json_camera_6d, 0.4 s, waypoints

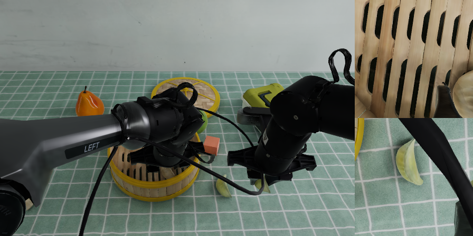R 161 117 497, 1 62 78, 100 5 -5, 23. L -27 103 562, -12 49 87, 97 -12 20, 36. Camera 513, 1 -74 -68
{"right": {"position": [0.161, 0.117, 0.497], "rotation": [0.070, -0.782, 0.619, 0.997, 0.050, -0.051], "gripper": 0.023}, "left": {"position": [-0.027, 0.103, 0.562], "rotation": [-0.206, -0.865, 0.458, 0.971, -0.124, 0.202], "gripper": 0.036}}

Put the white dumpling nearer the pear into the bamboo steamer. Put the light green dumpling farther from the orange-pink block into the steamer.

{"right": {"position": [0.161, 0.117, 0.497], "rotation": [0.061, -0.782, 0.620, 0.998, 0.046, -0.041], "gripper": 0.018}, "left": {"position": [-0.039, 0.059, 0.517], "rotation": [-0.209, -0.865, 0.457, 0.971, -0.129, 0.199], "gripper": 0.036}}
